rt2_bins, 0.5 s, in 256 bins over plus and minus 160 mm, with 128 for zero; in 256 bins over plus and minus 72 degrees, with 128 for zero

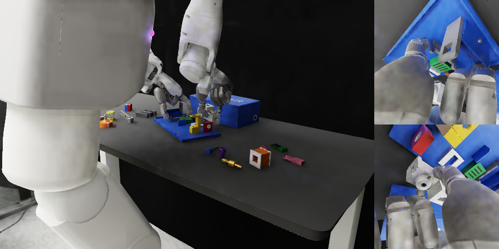R 432 -87 56, -7 3 -100, -92 38 7, 28, tips -42 -81 195, -40 -118 196, -19 -80 97, 0 -82 92, 20 -87 81. L 414 63 31, -7 -16 -98, 91 -41 0, 71, tips -52 62 200, -52 144 200, -17 78 100, 1 80 93, 21 82 84. Camera -416 -699 347, 73 62 -30, 65 -76 0

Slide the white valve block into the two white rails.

0 128 128 128 128 128 128 255 128 128 128 128 128 128 128 128 128 128 128 128 128 128 128 128 127 126 129 128 127 176 130 133 128 130 124 128 128 128 128 128 128 128 128 128 128
